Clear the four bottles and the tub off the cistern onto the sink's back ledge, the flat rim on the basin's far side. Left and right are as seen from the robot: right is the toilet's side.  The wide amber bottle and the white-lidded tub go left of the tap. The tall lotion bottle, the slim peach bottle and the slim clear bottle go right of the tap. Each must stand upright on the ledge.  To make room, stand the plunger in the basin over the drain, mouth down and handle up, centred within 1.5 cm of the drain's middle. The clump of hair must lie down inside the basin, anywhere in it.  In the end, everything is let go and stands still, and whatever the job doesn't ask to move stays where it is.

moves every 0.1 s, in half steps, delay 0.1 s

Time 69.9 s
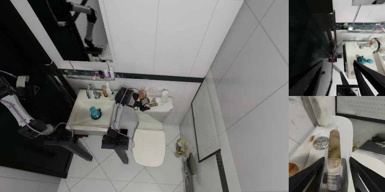C556 R512810433582555515520496402057 L307700405505567574600499494072

R518500520507496502500
R512496522507496502500
R510494520506496500500
R510494520506496500500
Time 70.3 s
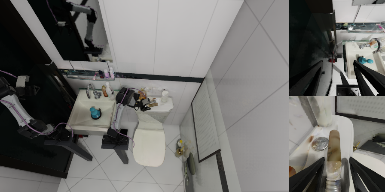C556 R513810433582555515520497402057 L307700405505567574600499494072

R509496518506496500500
R507496517504496501500
R505498509
R502500506
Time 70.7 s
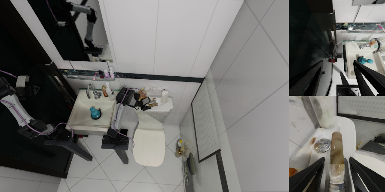C556 R514810435582555517521499402057 L307700405505567574600499494072

hold
hold
hold
hold
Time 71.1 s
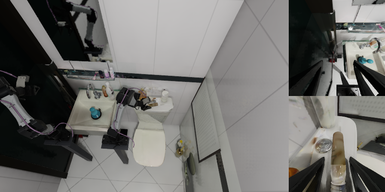C556 R514810436581555518522499403057 L307700405505567574600499494072

R500500500500500500460
R501500498500500500460
R499500498500500500463
R499500498500500500471
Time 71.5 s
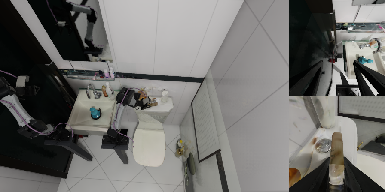C556 R514810436581555518522499403029 L307700405505567574600499494072

R499500498500500500471
R499500498500500500471
R499486498
R499472498
R499436498
R499402498
R502404501
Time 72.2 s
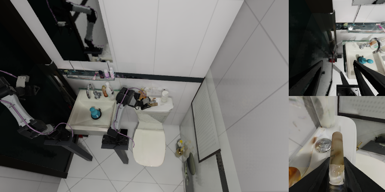C556 R513809435581556517523497403029 L307700405505567574600499494072

R507422509507502496490
R503458503
R499480496
R501480498
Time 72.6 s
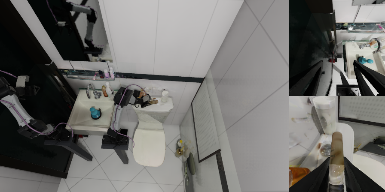C556 R514800436581556518523499403029 L307700405505567574600499494072

R502478499
R502476499
R502476501
R503478503
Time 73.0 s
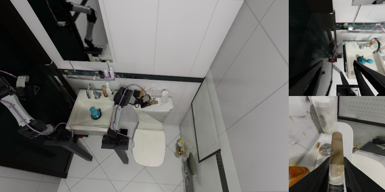C556 R514800435581556518523498403029 L307700405505567574600499494072

R503486503
R502496499
hold
hold
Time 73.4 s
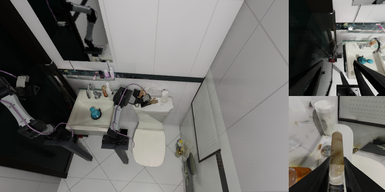C556 R514798436581556519523499403029 L307700405505567574600499494072

R499498496499504504490
R498496492497508511490
R497494488496514522490
R498486492496518530490
R496486495499522540490
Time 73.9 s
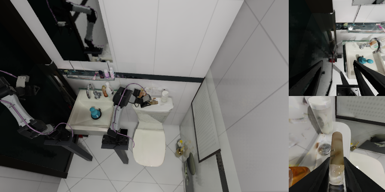C556 R514798434579560513518498402029 L307700405505567574600499494072

R489492491497526549490
R479504485495528555490
R472510481494530560490
R467514478493530564490
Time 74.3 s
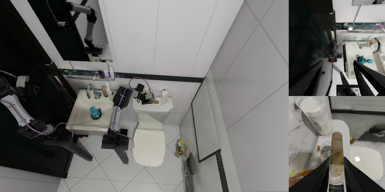C556 R515793435568573505505503400029 L307700405505567574600499494072

R465520477493532566490
R462530475494532568490
R455544473492532569490
R451550472492530571490
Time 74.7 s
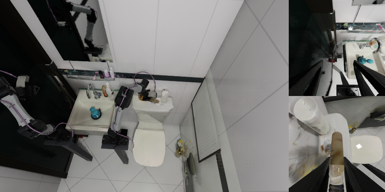C556 R516787437550587502489508401029 L307700405505567574600499494072

R447548475495530572490
R449538481501532570490
R451532487503532570490
R449530489507532569490
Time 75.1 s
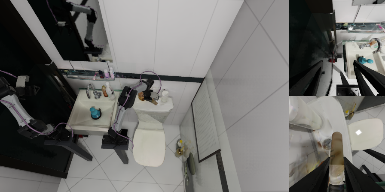C556 R515789437526597500471508404029 L307700405505567574600499494072

R448530492508530568490
R445528490510530568490
R447524496515530569490
R448518500518530566490
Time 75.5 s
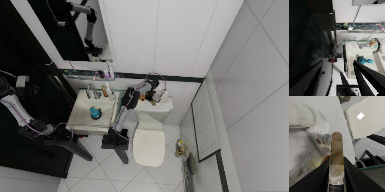C556 R514789437503600507455508411029 L307700405505567574600499494072

R450512506520530565490
R450508508521528563490
R451504511523528560490
R453508511523524554490
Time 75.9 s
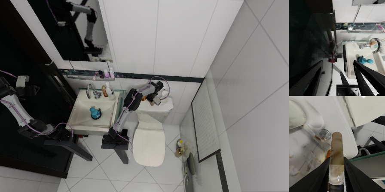C556 R512787437484597520441507420029 L307700405505567574600499494072

R453512511522522550490
R457518508519518545490
R462516513519516538490
R469520515517510531490
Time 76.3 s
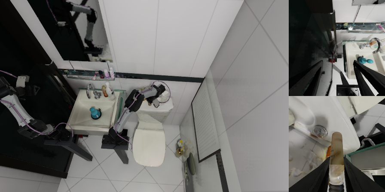C556 R510789437472591531431504427029 L307700405505567574600499494072

R470530512514508527490
R474524509511504524490
R472520506508502523490
R471518502504500522490
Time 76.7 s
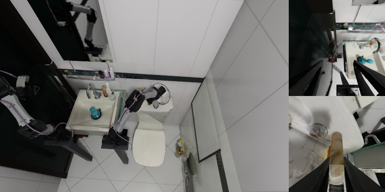C556 R510791439470588537429506430029 L307700405505567574600499494072

R470518498502500522490
R470524496502500522490
R470530496500500523490
R472534495500500521490
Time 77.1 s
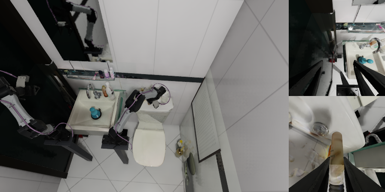C556 R509791440470587539428506430029 L307700405505567574600499494072

R474536497499500519490
R476530496500500516490
R476524496500500516490
R476520496500500516490
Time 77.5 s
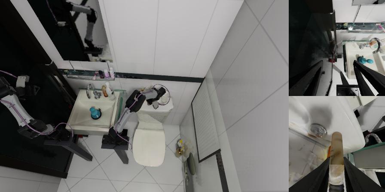C556 R509793439469587539428505430029 L307700405505567574600499494072

R477518498500500516490
R477518498500500516490
R476518496500500516490
R478516496498500515490
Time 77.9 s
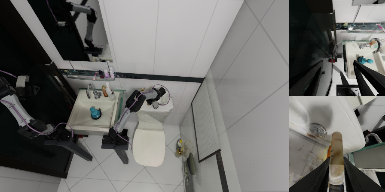C556 R508794440467586539428505431029 L307700405505567574600499494072

R484512496499500511490
R486510495496500507490
R490508494495500505490
R492508492495500504490
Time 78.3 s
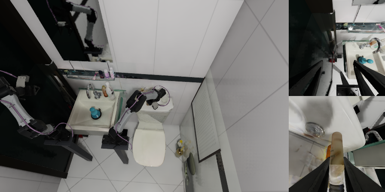C556 R508795440464584541427503431029 L307700405505567574600499494072

R492508492494500502490
R494508493494500502490
R494508493
R494508493
R494508493
R496508493
R496508493
R496508493
R496506493
R496506495
R497504497
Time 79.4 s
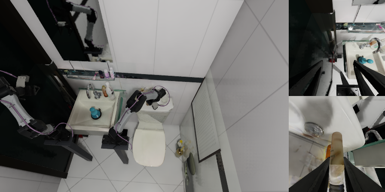C556 R507795440463583541427502431029 L307700405505567574600499494072

R498500499
hold
hold
R499502498498498499529
